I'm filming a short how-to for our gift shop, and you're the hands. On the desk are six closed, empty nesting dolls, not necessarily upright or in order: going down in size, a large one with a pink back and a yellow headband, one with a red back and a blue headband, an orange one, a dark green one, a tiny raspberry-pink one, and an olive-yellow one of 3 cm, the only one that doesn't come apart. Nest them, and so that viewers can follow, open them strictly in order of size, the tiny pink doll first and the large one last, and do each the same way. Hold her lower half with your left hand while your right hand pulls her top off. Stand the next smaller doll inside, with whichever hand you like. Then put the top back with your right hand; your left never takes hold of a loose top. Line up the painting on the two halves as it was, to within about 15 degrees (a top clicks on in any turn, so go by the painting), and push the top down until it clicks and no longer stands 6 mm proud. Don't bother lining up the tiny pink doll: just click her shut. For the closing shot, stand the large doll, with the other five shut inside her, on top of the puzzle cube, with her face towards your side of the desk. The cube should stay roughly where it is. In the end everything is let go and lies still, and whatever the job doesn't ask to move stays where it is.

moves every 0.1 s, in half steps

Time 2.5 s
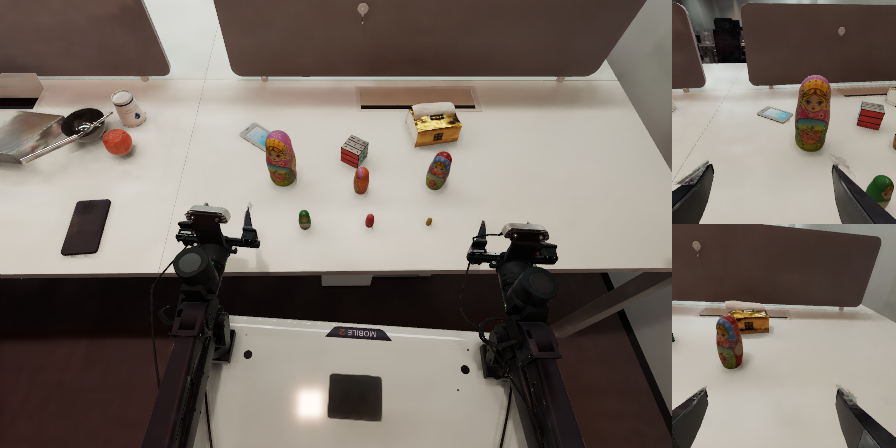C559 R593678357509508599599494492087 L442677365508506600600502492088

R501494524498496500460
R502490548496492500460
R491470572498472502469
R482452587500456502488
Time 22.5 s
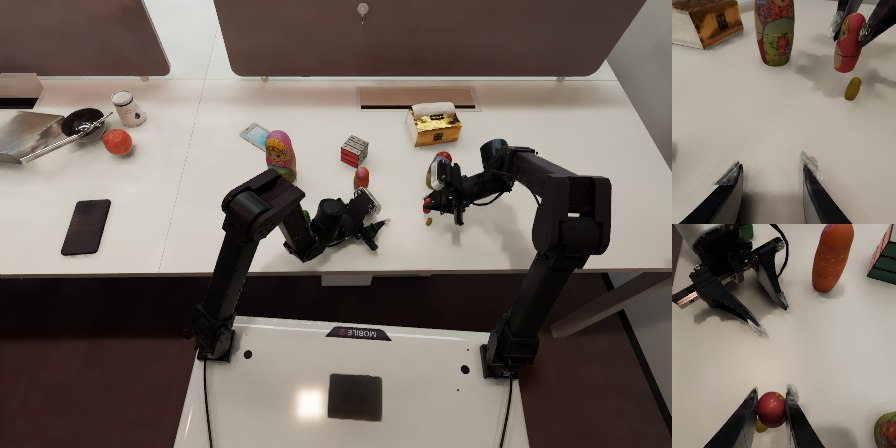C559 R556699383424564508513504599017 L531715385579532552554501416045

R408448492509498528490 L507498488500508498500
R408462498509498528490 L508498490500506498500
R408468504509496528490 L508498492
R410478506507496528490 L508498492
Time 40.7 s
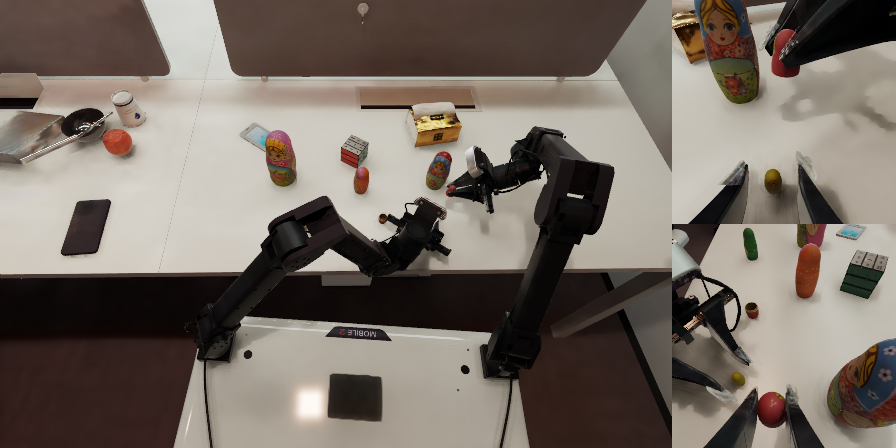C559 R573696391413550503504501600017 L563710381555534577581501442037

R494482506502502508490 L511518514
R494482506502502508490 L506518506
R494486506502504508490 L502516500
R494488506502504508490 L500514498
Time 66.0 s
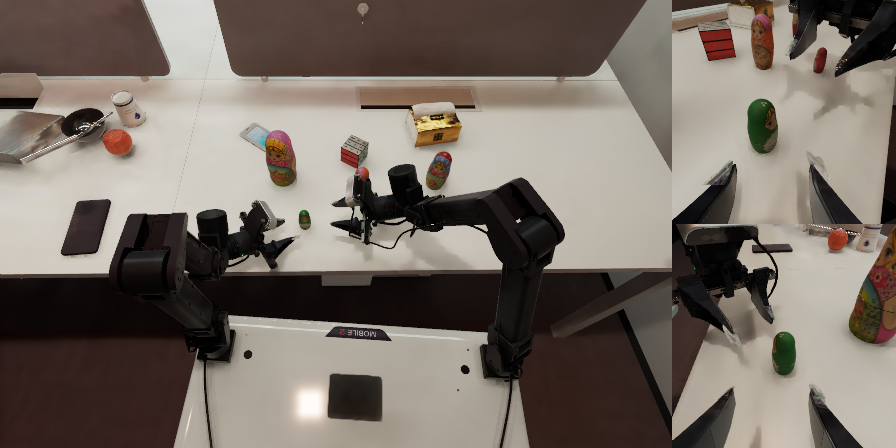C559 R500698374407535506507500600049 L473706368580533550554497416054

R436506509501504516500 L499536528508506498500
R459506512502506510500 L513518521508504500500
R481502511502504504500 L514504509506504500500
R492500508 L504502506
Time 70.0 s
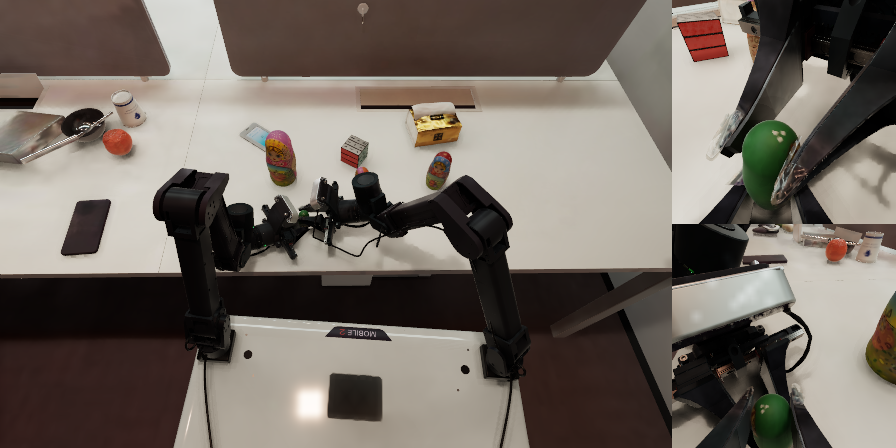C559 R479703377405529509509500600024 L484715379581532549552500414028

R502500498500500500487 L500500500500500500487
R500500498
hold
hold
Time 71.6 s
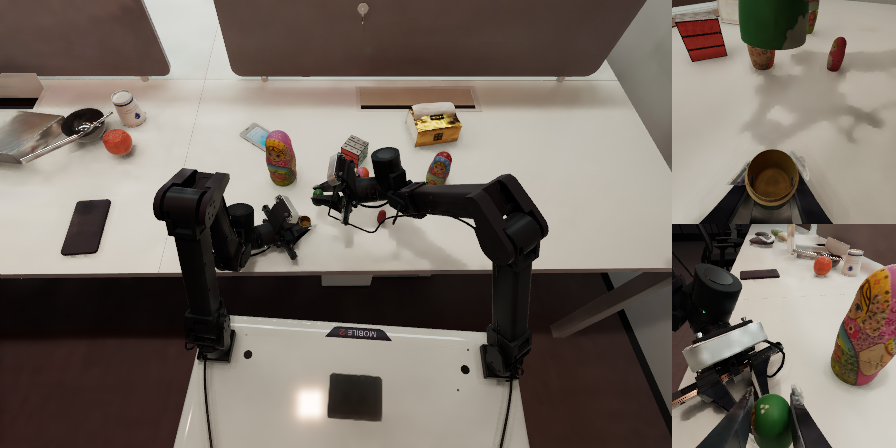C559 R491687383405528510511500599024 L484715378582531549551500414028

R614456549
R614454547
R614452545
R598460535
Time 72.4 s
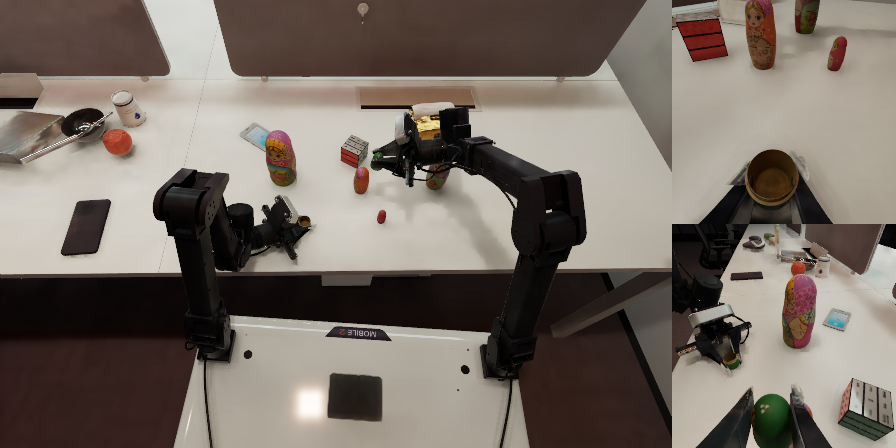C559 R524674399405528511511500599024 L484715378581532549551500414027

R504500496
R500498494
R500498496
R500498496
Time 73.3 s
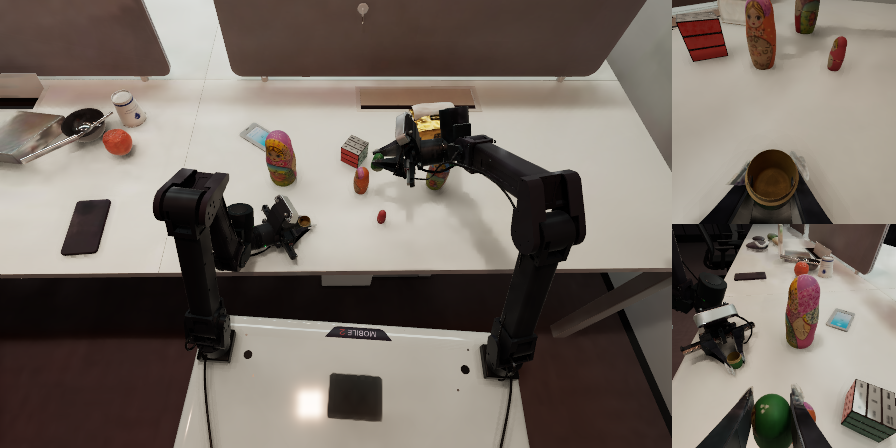C559 R524674398405528509509501600024 L484715378581532549551500414027

hold
hold
L500500500498500498528
L500500500498500500528
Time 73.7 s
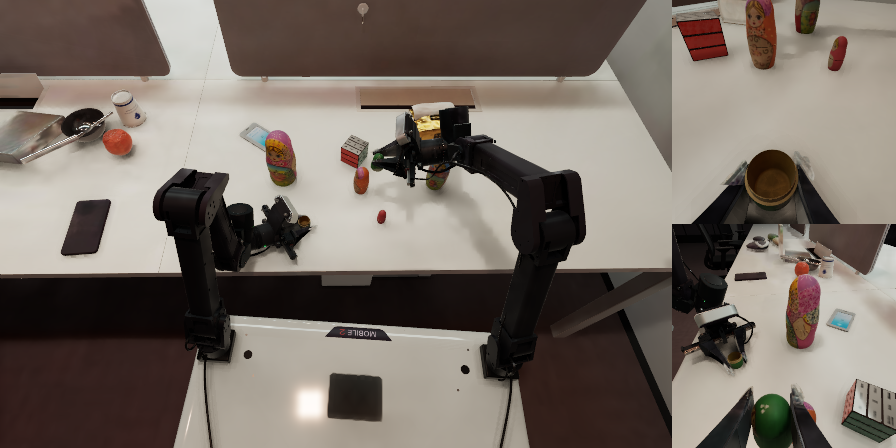C559 R524674398404528508509501600023 L484715378581532549551500414042

L502498500500500500520
hold
hold
hold
hold
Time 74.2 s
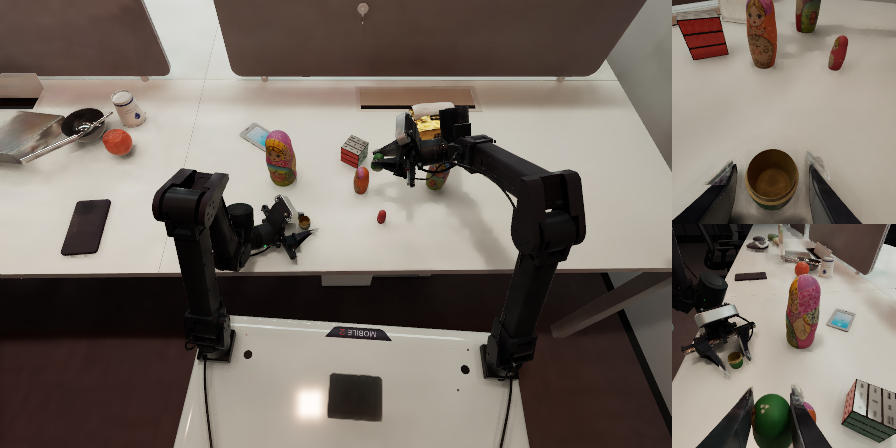C559 R524674398404528508509501600023 L484715378581532549552500414053

hold
hold
hold
hold
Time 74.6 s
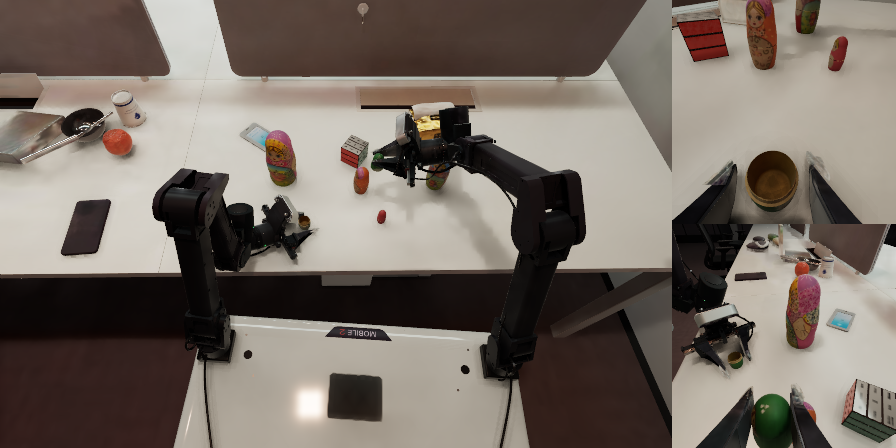C559 R524674398404528508509501600023 L484715379581532549552500414053

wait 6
L481490489
L463480480
L482458493500498498500
L512446509498498500500
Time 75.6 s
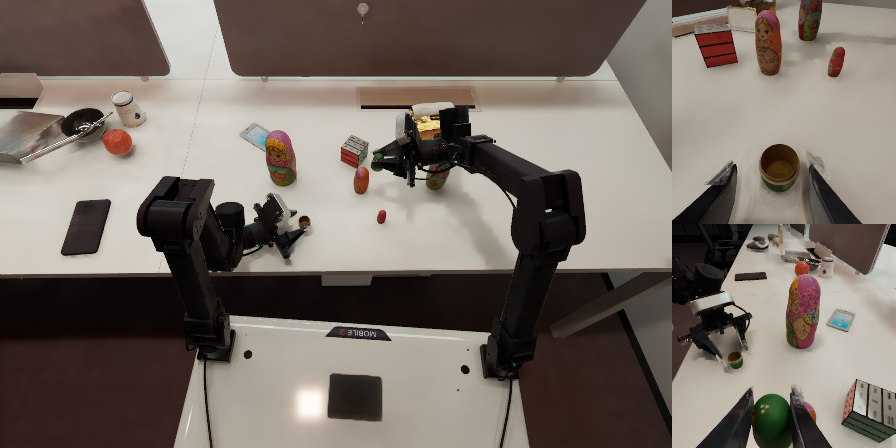C559 R524674398404528508509501600023 L480709378581530551553501415054

L563454523496496500500
L596474529494490500500
L615488517494488500500
L615488511496486500500
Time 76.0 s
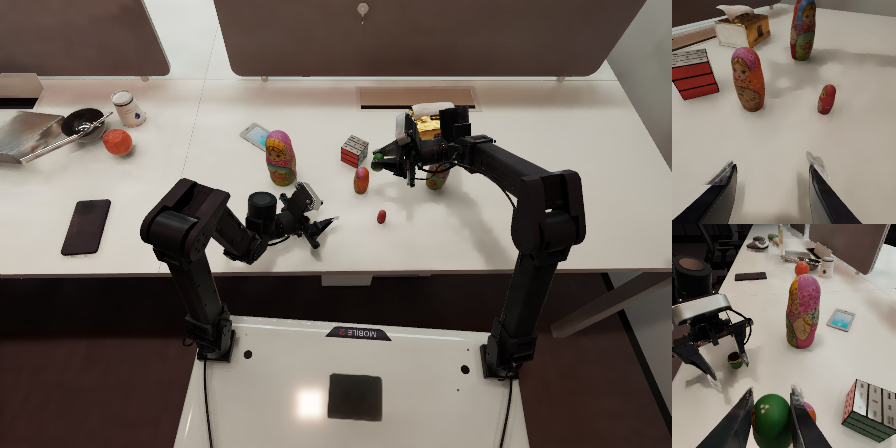C559 R524674398404528508509501600023 L496704380580531551554500416054

L614492493498486500500
L609496481500484500500
L591506478500486500500
L575510484500486500500
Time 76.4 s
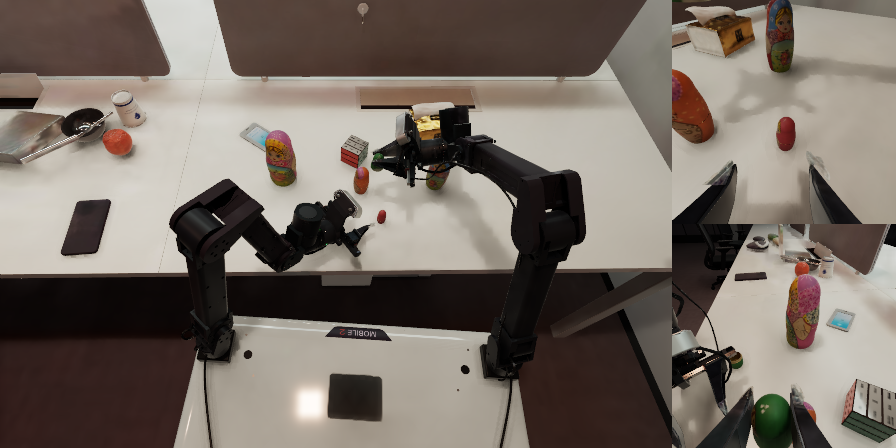C559 R524674398404528508509501600023 L518703376577533555558500419054

L546514502500488500500
L529512515502492498500
L509506518502494498500
L502498510
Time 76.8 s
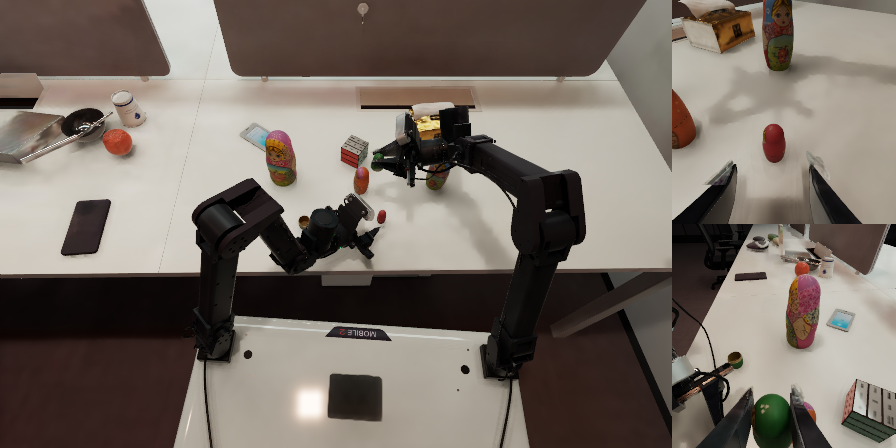C559 R524674398404528508509501600023 L525707376574533558562500421054

L500494506
L502496506
L502496504
L500496504
L500496504
L500496504
L500496504
L500496504
L500498504
L500498504
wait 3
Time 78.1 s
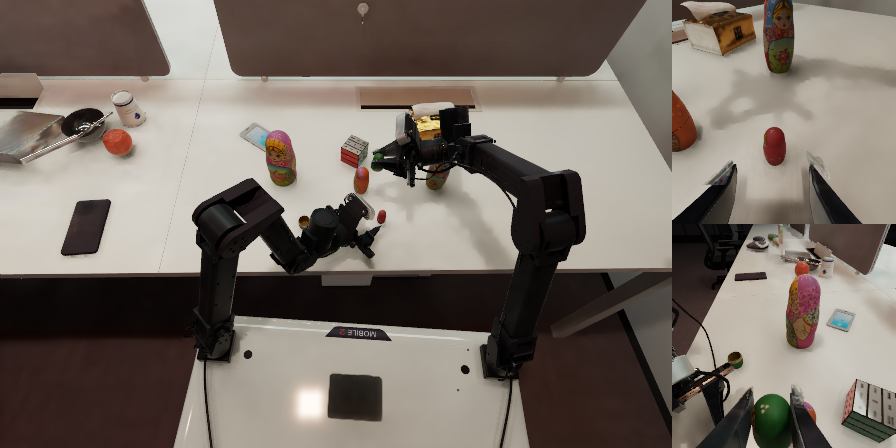C559 R524674398404528508509501600023 L525706376574533559562500422054

L506502506500500500490
L513504511500500500490
L521510519500500500494
L527516523
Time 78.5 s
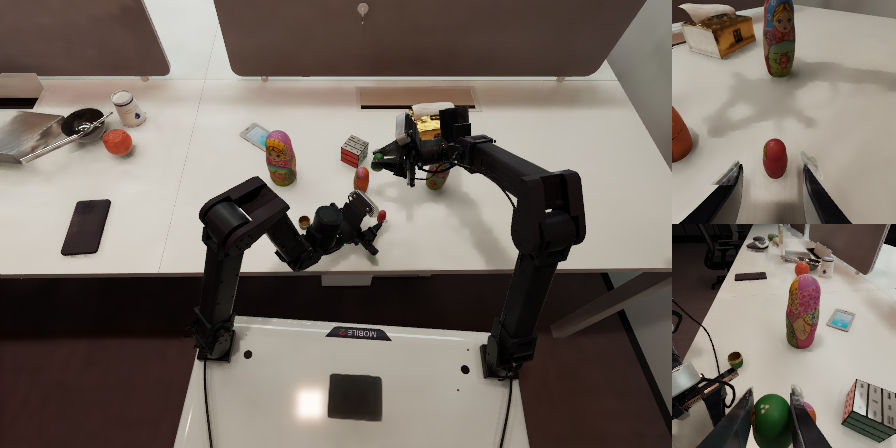C559 R524674398404528508509501600023 L528707379574532559562500422045

L529514523
L529512521
L521510513
L512510507
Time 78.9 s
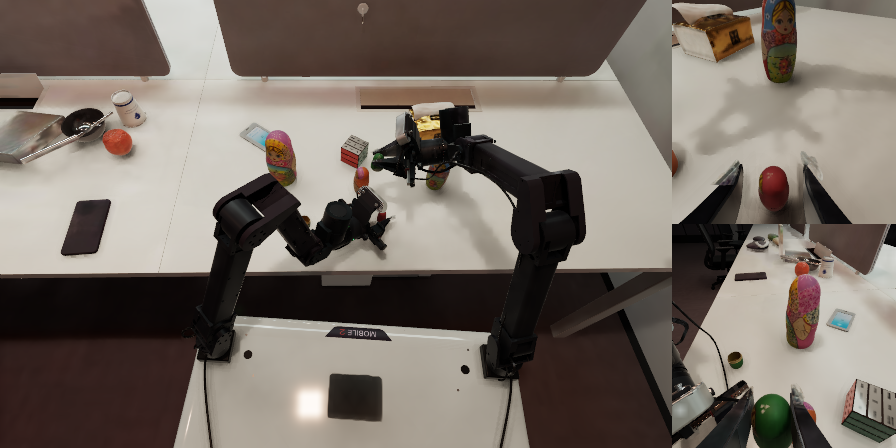C559 R524674398404528508509501600023 L533708383574531559562500422045

L506506504
L502504500
L500506498
L500506498
L500506498
L500506498
L500506498
L500504498
L500504498
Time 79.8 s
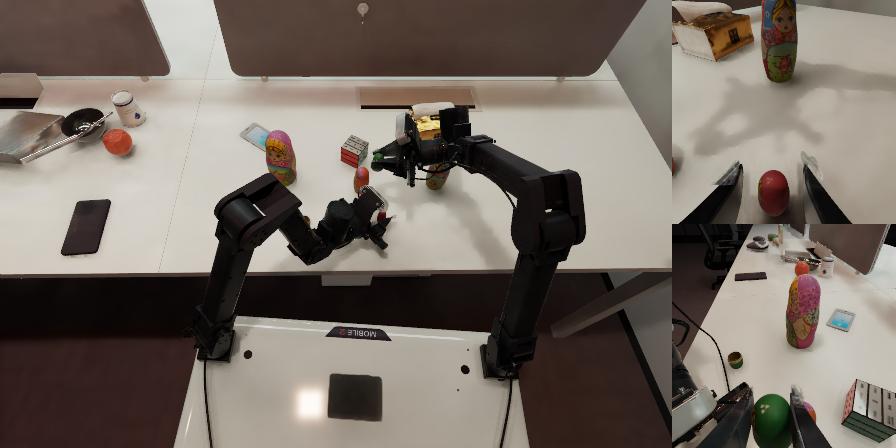C559 R524674398404528508509501600023 L533709383574532559562500422045

hold
hold
hold
L500502498500500502462
L500502498500500500462
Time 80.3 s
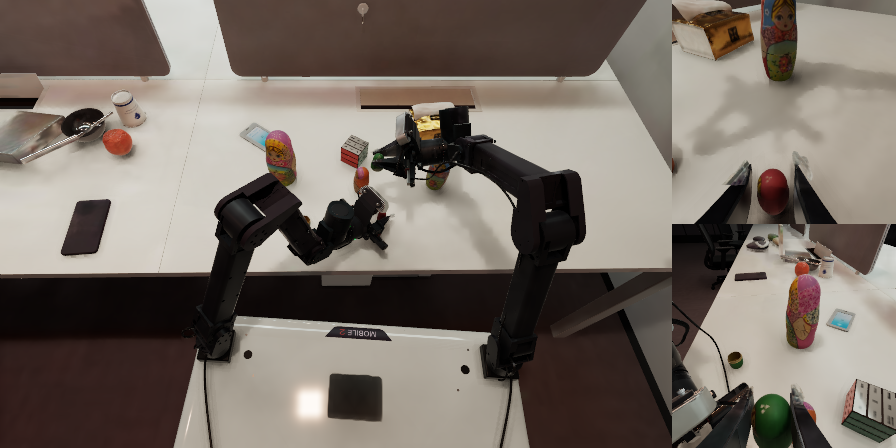C559 R524674398404528508509501600023 L533709383574532559562500422032

L500500500500500500476
L500500500500500500488
L500500500500500500489
L500500500500500500489
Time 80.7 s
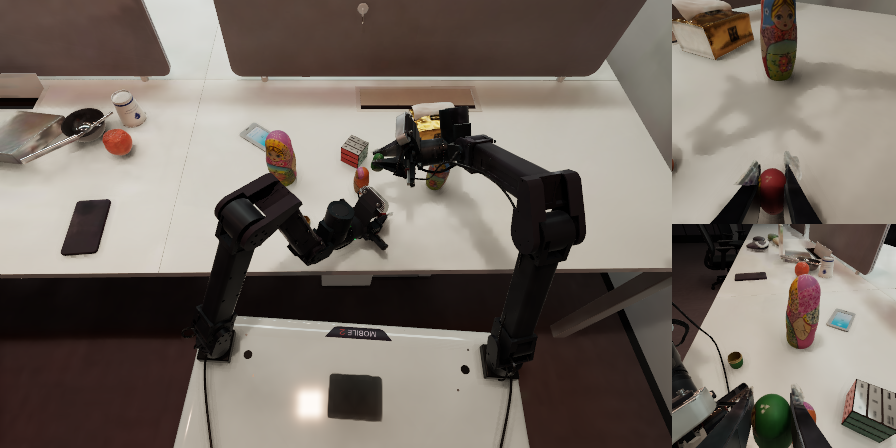C559 R524674398404528508509501600023 L533709383574532559562500422018

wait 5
L496472500
L494446498
L444434495502506500490
L395444491500510500490
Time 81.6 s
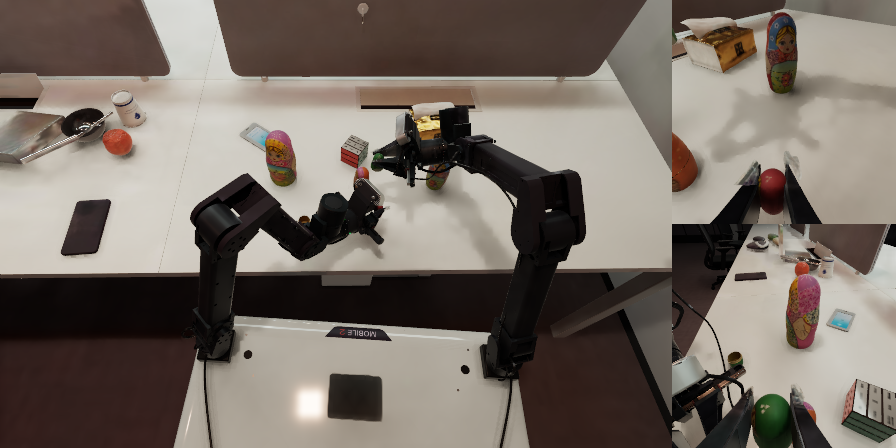C559 R524674398404528508509501600023 L527700383575532558561500421018

L363468489500510502490
L363476483500512500490
L365486476500514500490
L365486478502516500490
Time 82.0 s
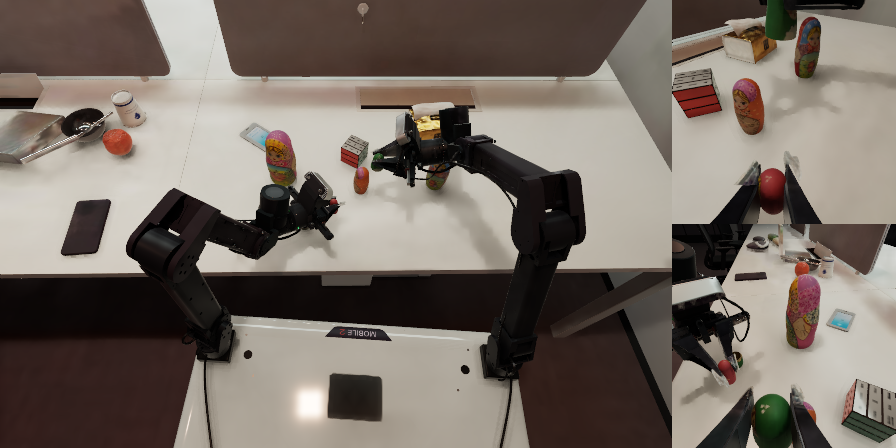C559 R524674398404528508509501600023 L502695382576532556559499420018

L389498477502516500490
L409510478502518500490
L453526480500514500490
L485532485500510500490
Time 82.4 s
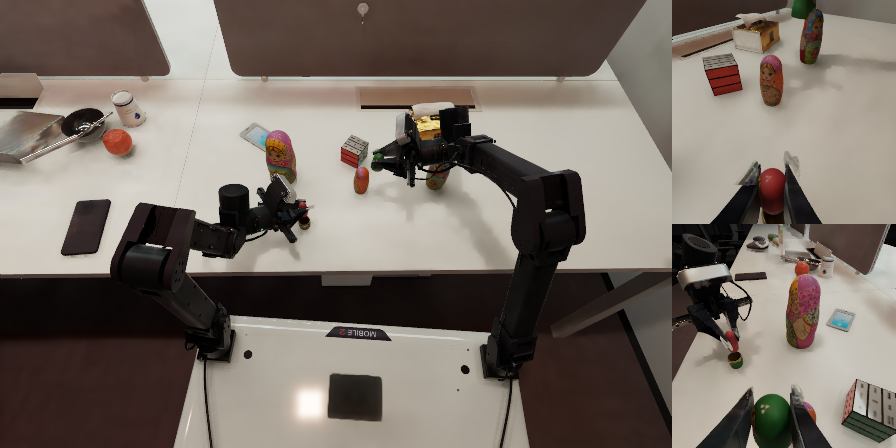C559 R524674398404528508509501600023 L484698379580532551554498416018

L502520490502508500490
L502502496504506500490
L502494498504504500490
L502496496
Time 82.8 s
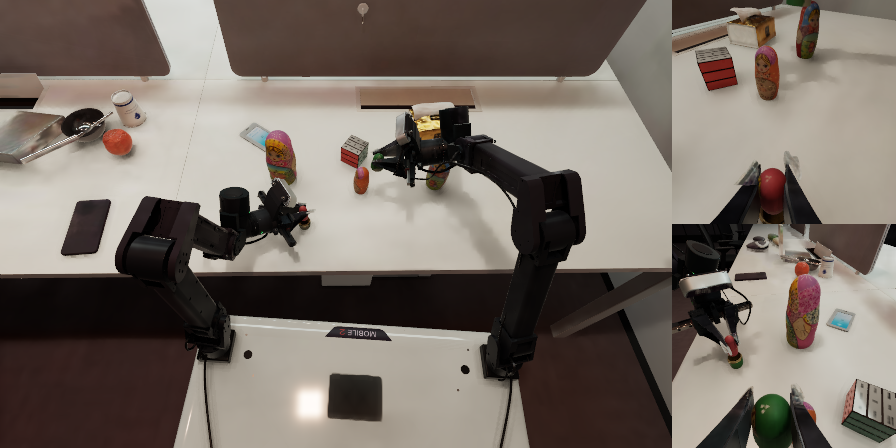C559 R524674398404528508509501600023 L484700379581532550553499415018

L502496498
L502496498
L502498496
L502498496
L502498496
L502498496
L502498496
L502498496
L502498496
L502504496
L502510498
L502524498
L500530498
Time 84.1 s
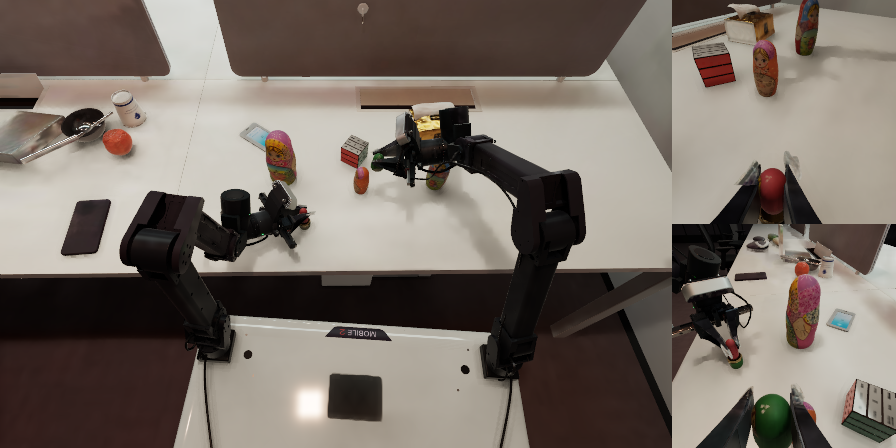C559 R524674398404528508509501600023 L484703379581532549552498415018

L500530498
L502524500
L502516500
L500510500
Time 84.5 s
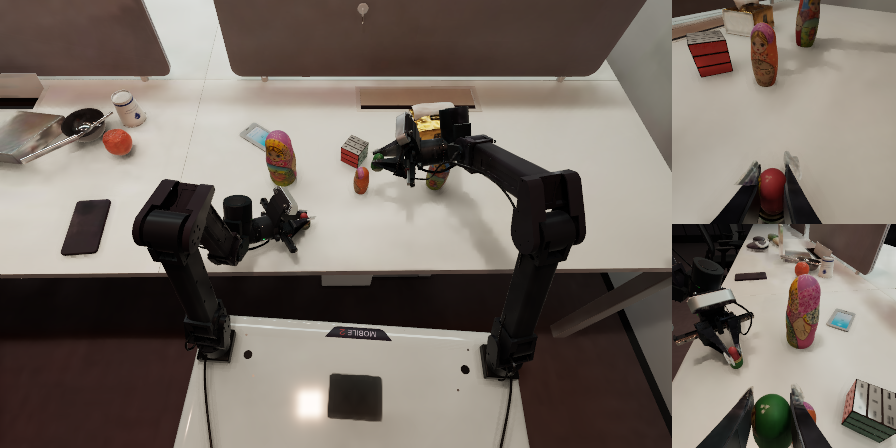C559 R524674398404528508509501600023 L484707379581532549552499415018

L500504500
hold
hold
hold
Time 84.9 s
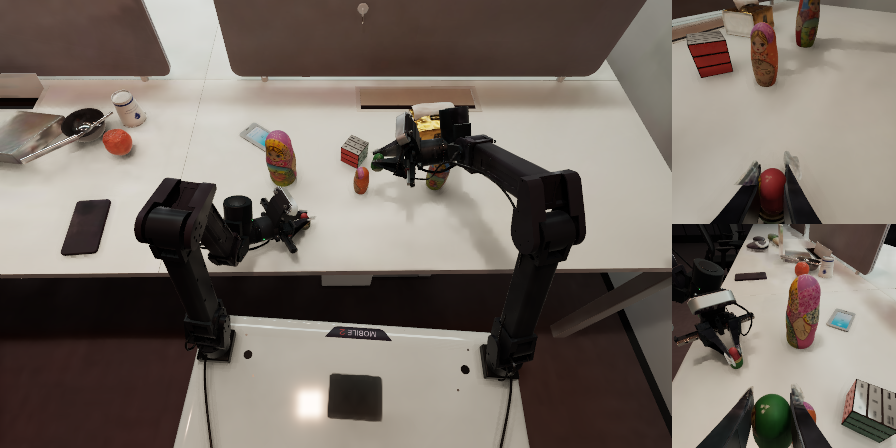C559 R524674398404528508509501600023 L484708379581531549552499415018

hold
hold
hold
hold
R480508491 L500502500500500500526
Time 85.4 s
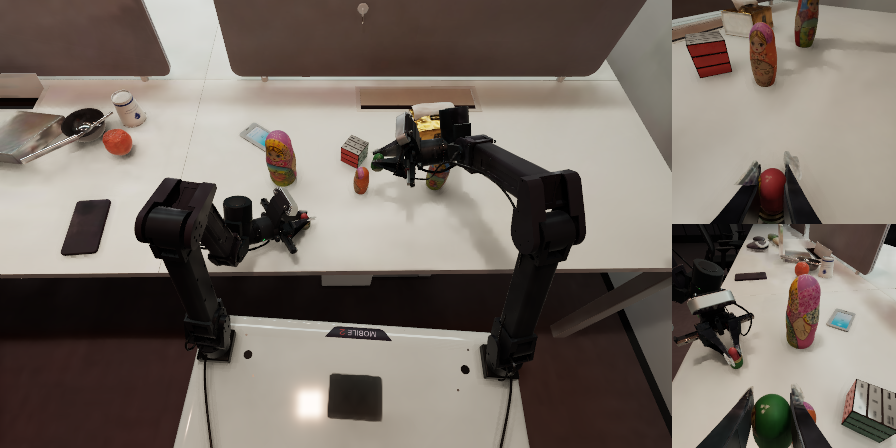C559 R524674398404528509509501600023 L484708379581531549552499414021

R459514480 L500500500500500500526
R422528464 L479500487500500500519
R400528455 L461500476
R388530453 L444500465
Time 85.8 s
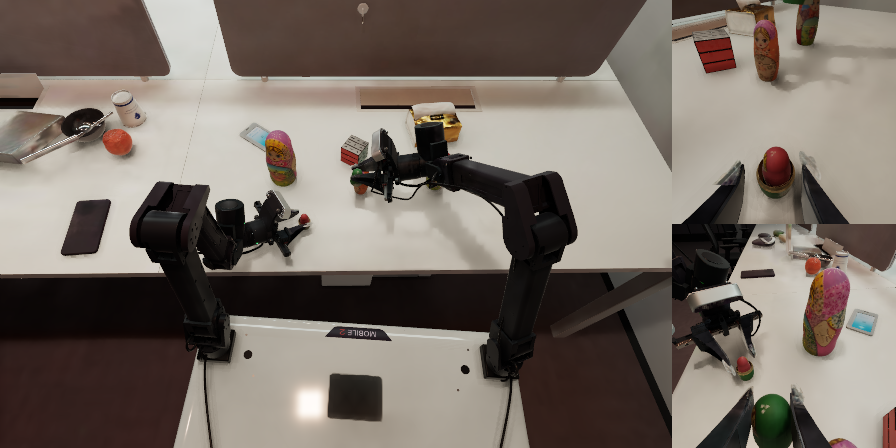C559 R509681390404529506507501600023 L479708376581531550553500415042

R388530455 L438500459
R392534459502506502490 L452502464
R394540459500506500490 L469504471
R410536466500506500490 L487502483
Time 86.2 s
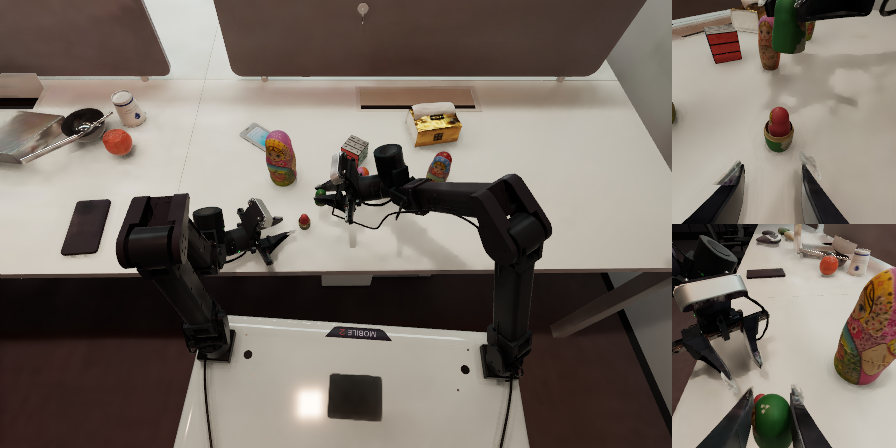C559 R488688380405529506506501600023 L470707371581531550553500415042

R423532472502506502490 L498502492
R453528486502506502490 L502502496
R476524499502506502490
R494512506
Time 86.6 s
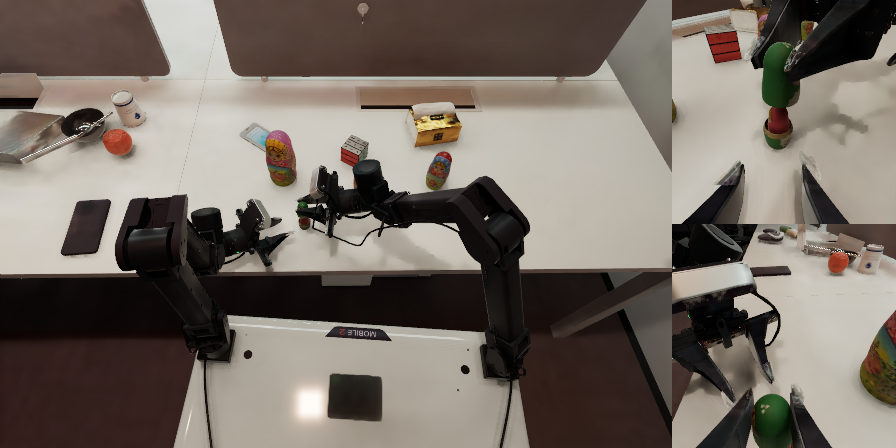C559 R479693376404529507507501600023 L470707371581531550552500415042

R498506506
R500500504
hold
hold
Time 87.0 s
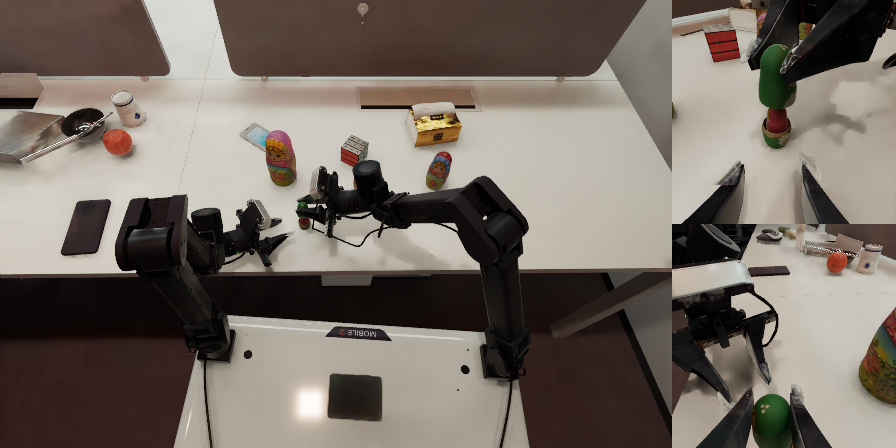C559 R479693377404528507508500600023 L470708370581531549552499415042

hold
hold
hold
hold
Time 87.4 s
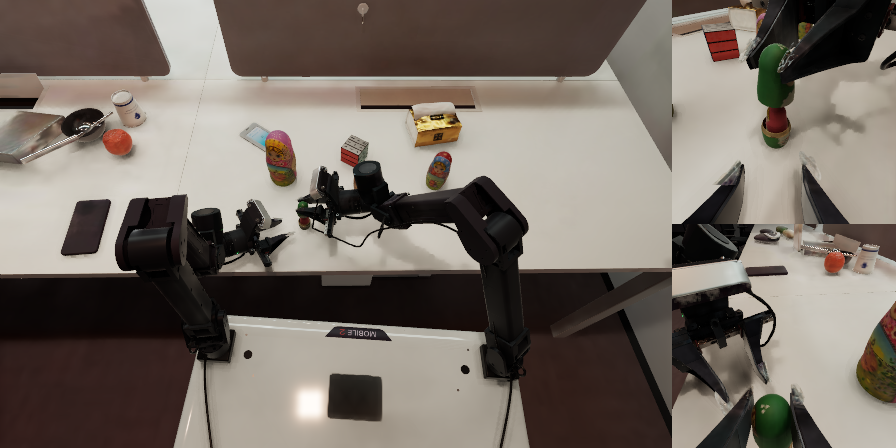C559 R479694377405528509509500600023 L470708370581531549552499415042

hold
hold
R500506500
R500510500
R500520500
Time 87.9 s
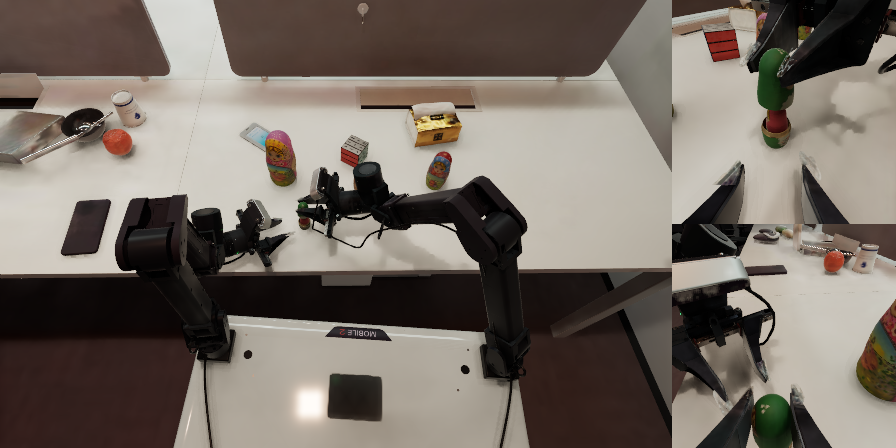C559 R479695377405528509509500600023 L470708370581531549552499415042

R500528500
R498530500
R498528500
R500522500
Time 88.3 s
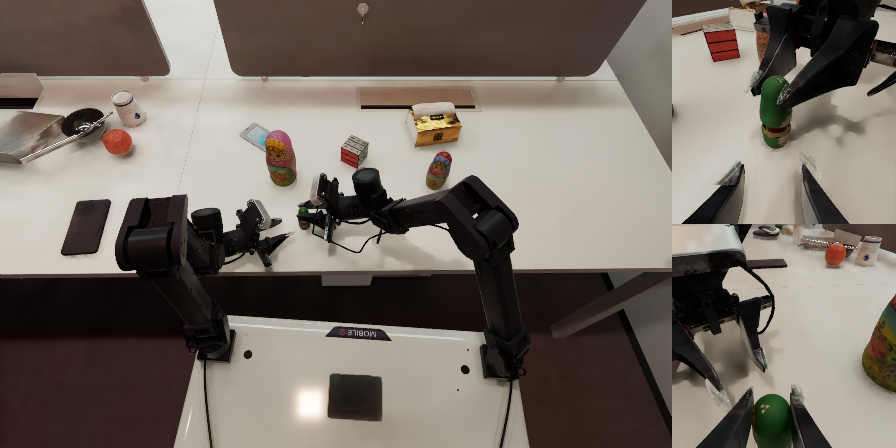C559 R479700377405529509509500600023 L470708370581531549552499415042

R500520500
R500516500
R500512500
R500510498
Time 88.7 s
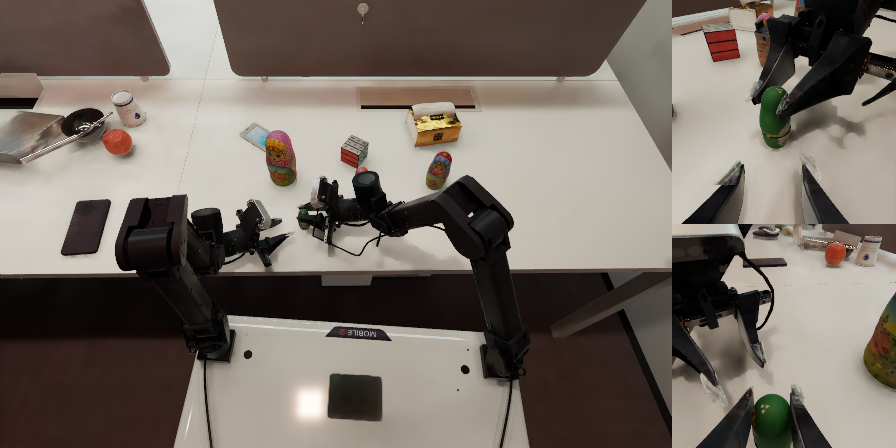C559 R479702377404528509509499600023 L470708370581531549552499415042

R502512498
R502512498
R502512498
R502510498
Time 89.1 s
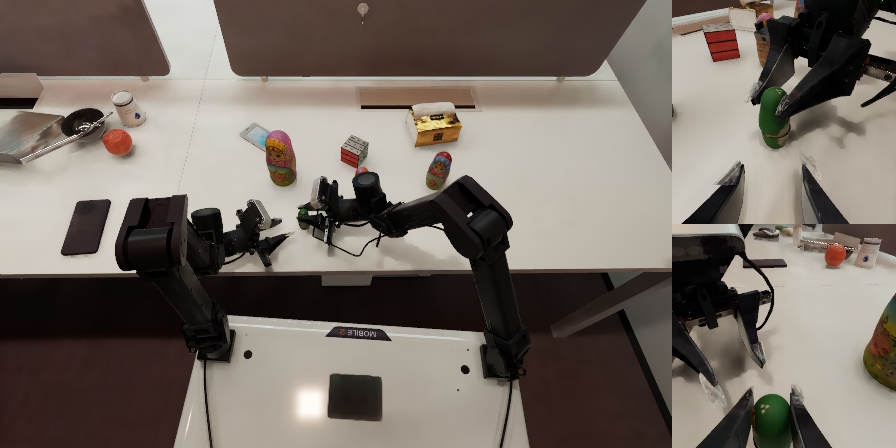C559 R479702377404527509509498600023 L470708370581531549552499415042

R502510496
R502510496
R502510498
R502510498
R502510498
R502510498
R502510498
R502510498
R502510498
R502508498
hold
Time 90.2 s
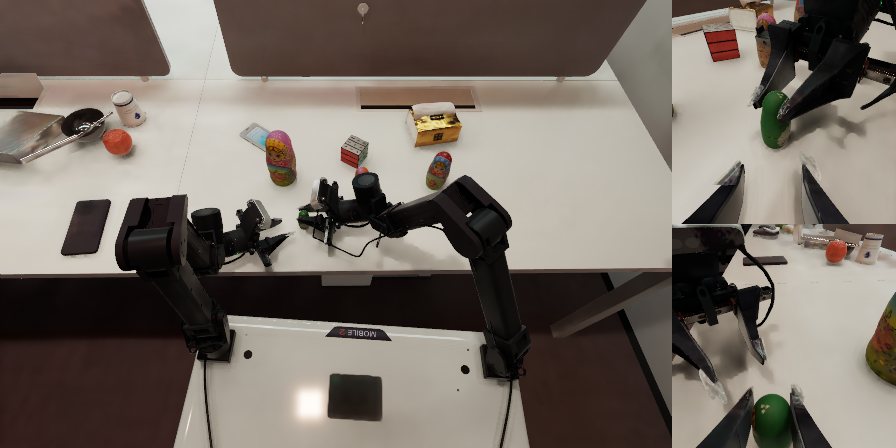C559 R479703377404528509509499600023 L470708370581531549552499415042

hold
hold
R500502498500500498538
R500502500500500498538
R500498502500500500528
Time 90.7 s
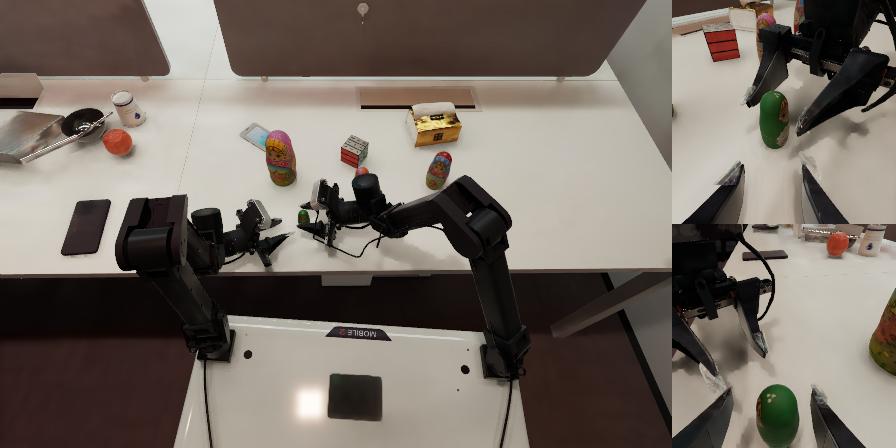C559 R480705377405530509509501600052 L470708370581531549552499415042

R498490504504500504509
R496488502
R496488502
R496488504
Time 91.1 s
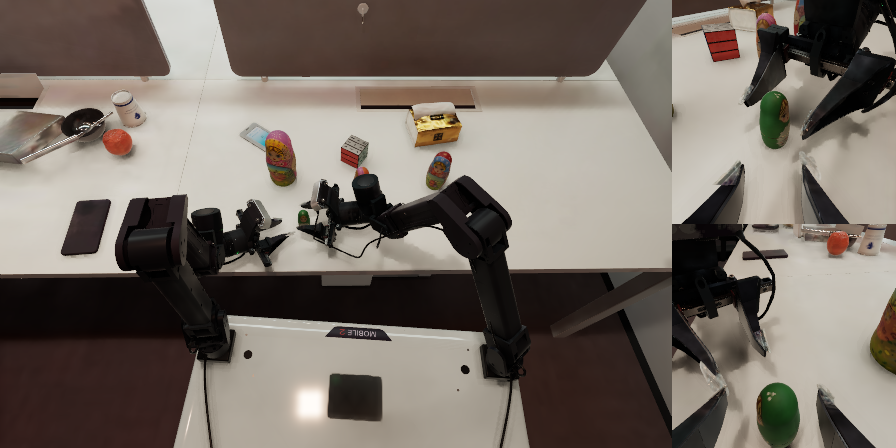C559 R480705376405530509509502600060 L470708370581531549552499415042

R496488504
R496486504
R520476503
R542466500
R576440508506502504500
R599422519506504506500
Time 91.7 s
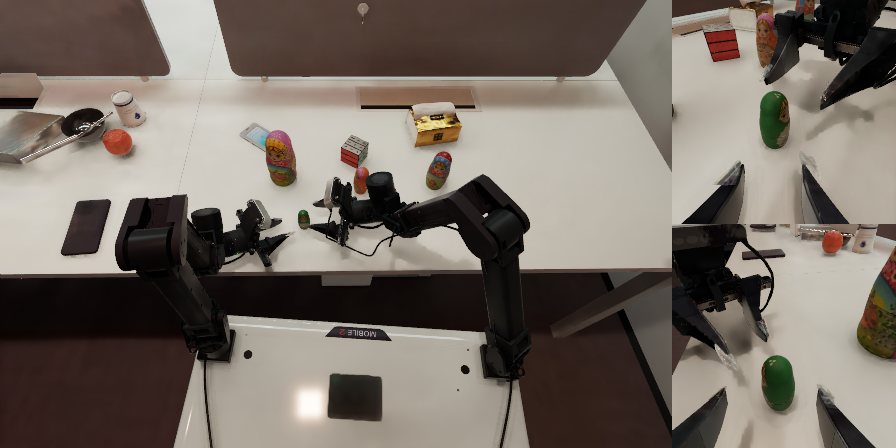C559 R487703376405531510511503599060 L470708370581531549552499415042

R612428537506508506500
R612442549504510504500
R611462557504512502500
R611472561504514502500
